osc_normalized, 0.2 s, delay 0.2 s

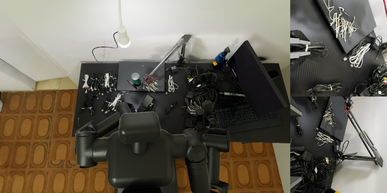R 256 -335 257, 79 20 -58, 26 -97 1, 107. L 315 -65 62, 50 -40 -77, -62 -78 0, 16. Camera -32 -32 1389, 29 0 -96, -4 -100 -1

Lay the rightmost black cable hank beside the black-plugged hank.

[0.000, 0.000, 0.000, 0.000, 0.000, 0.000, -1.00, -0.002, -0.226, -0.044, -0.003, -0.007, -0.073, 1.00]
